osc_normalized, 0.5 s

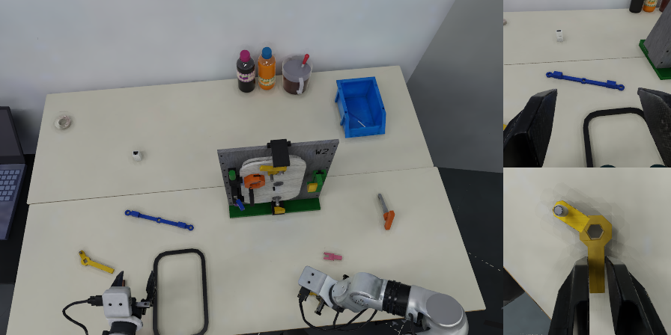R 197 -139 23, 14 23 -96, 83 -55 -1, 12. L 251 278 180, 94 -8 -33, -8 -100 1, 61. Camera 79 22 1017, 44 -2 -90, -8 -100 -2

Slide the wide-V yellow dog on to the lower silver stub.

[0.214, 0.058, 0.111, -0.037, -0.436, 0.027, 1.00, 0.000, 0.000, 0.000, 0.000, 0.000, 0.000, -0.50]
